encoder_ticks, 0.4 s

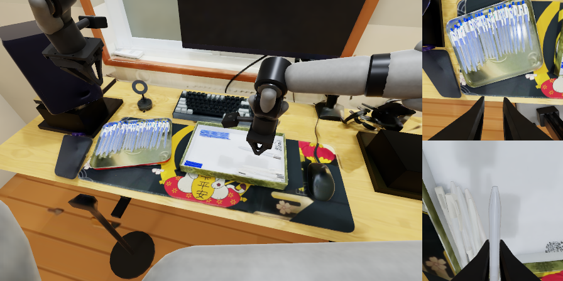R joints -71 29 -77 -95 46 71 -26, 462 -80 72, 0 0 -100, 92 -39 0, 9. L joints -73 57 -45 -83 78 86 -5, 521 330 274, 21 -4 -98, -24 -97 -1, 18. Torso joints 538. Base. Camera 66 61 530, 69 -1 -72, -2 -100 -1
1243,2376,1169,971,2566,2858,1748,9,1221,2696,1538,1109,2940,3032,1993,18,538,0,0,2048

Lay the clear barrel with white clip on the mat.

1243,2371,1172,971,2566,2860,1752,6,1221,2696,1538,1109,2940,3032,1993,19,538,0,0,2048
